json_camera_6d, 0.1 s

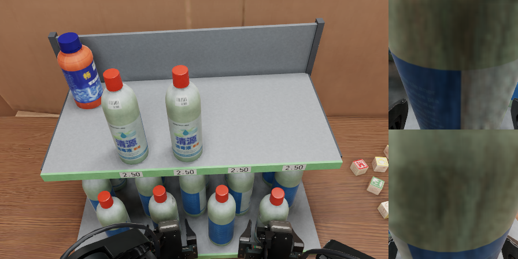R 165 221 743, 14 -60 79, 99 7 -12, 82. L -63 228 768, -14 -59 79, 99 -13 7, 82. Camera 793, -5 -67 -74
{"right": {"position": [0.165, 0.221, 0.743], "rotation": [-0.020, -0.800, -0.600, 0.991, 0.065, -0.120], "gripper": 0.082}, "left": {"position": [-0.063, 0.228, 0.768], "rotation": [-0.063, -0.793, -0.606, 0.988, -0.133, 0.071], "gripper": 0.082}}

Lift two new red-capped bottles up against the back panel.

{"right": {"position": [0.165, 0.221, 0.745], "rotation": [-0.029, -0.802, -0.597, 0.992, 0.052, -0.118], "gripper": 0.082}, "left": {"position": [-0.063, 0.227, 0.769], "rotation": [-0.057, -0.793, -0.607, 0.990, -0.124, 0.069], "gripper": 0.081}}
